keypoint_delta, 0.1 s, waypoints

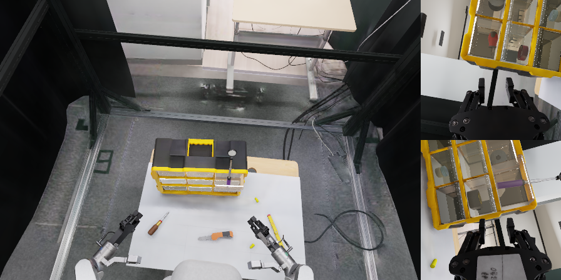R 200 1144 254, -62 -4 78, 18 -98 9, 31. L -271 1129 273, 61 -10 79, 20 98 -3, 31. Camera 1346, 2 87 49, 100 -2 0

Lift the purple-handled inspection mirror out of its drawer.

R496513495497499497489507493 L507517494508507491517514491
